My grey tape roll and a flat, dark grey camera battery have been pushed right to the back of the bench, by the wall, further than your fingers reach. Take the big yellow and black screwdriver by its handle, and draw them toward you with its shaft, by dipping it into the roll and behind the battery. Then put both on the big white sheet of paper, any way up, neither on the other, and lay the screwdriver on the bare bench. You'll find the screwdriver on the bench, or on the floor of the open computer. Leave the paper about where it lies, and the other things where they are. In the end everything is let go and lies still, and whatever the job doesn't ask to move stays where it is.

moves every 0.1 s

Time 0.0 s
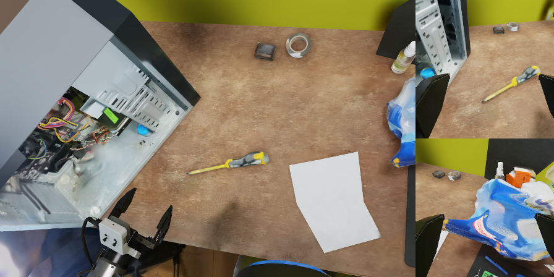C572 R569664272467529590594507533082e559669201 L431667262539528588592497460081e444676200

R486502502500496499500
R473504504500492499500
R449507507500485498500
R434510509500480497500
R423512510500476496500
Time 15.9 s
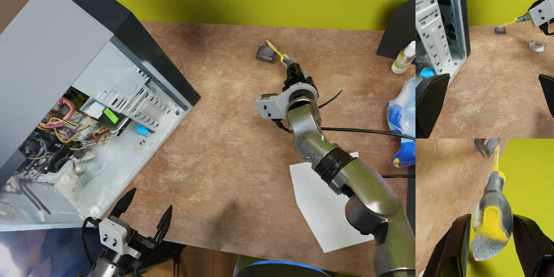C572 R501689329494563578465426557034e529653257 L431667262539528588592497460081e444676200

R498500464497498509490
R499501462497497511490
R498502461496497512490
R501501466497498510490
R501500470497498510490
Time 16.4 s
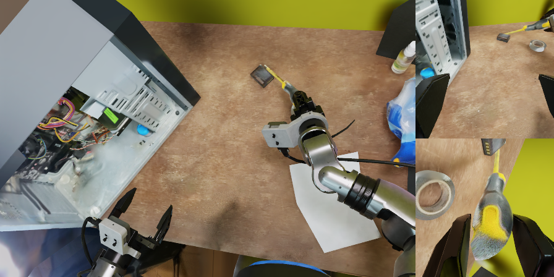C572 R502691314482564574474424560034e543660251 L431667262539528588592497460081e444676200

R501499479498499507490
R500500484498499506490
R500501491498500503490
R501501495
R501502498
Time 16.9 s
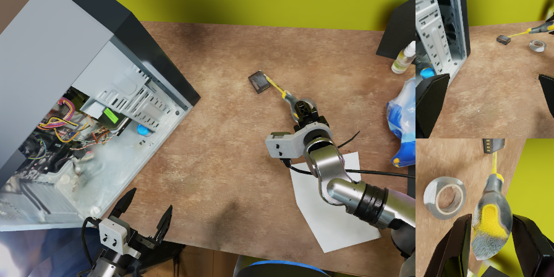C572 R503690310478564573478424560033e546662249 L431667262539528588592497460081e444676200

R501501498
R501502498
R501502498
R501501498
R501501499
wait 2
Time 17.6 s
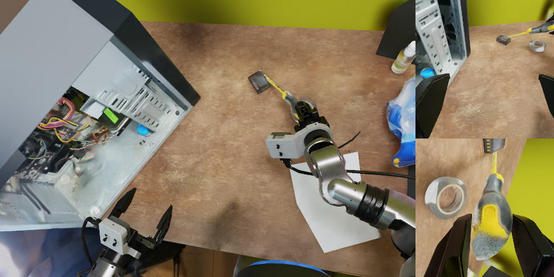C572 R503690309478565573478424561033e546661249 L431667262539528588592497460081e444676200

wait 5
R501495500
R502489500
R496479508497501500490
R489472517494501501490
R480473529490502502490
R476479534486502502490
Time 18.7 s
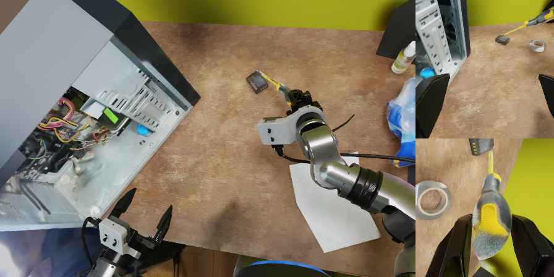C572 R498682315478572566478431569031e541655255 L431667262539528588592497460081e444676200

R483495525489502502490
R493509514494502501490
R502514504
R501511499
R502508486500499502490
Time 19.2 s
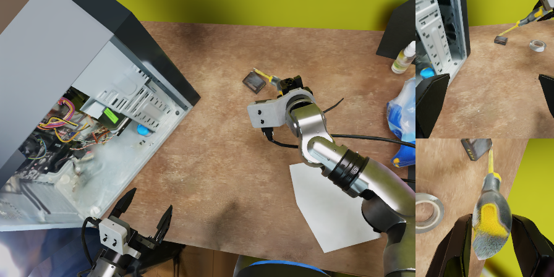C572 R496684319479576561481435574031e534652258 L431667262539528588592497460081e444676200

R500500500500500500490
R500500500
R500500503
hold
hold
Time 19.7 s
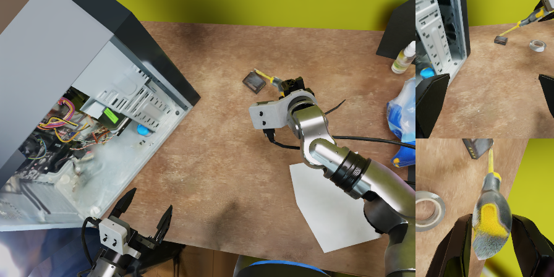C572 R496684319479576561481435574031e536653258 L431667262539528588592497460081e444676200

hold
R503504499499502506490
R506506499497504511490
R509511498495508519490
R511514497493510524490
R512516496493511528490
